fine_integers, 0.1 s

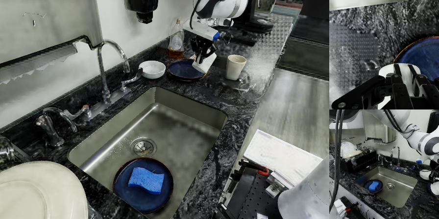R 565 -316 276, 10 -1 -100, 99 -7 10, 15. Camera 202 449 673, 44 -62 -65, -79 -61 5
56489,-31593,27585,22383,20902,945,1523

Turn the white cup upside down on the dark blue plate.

59939,-33629,28218,19630,20176,-2615,27
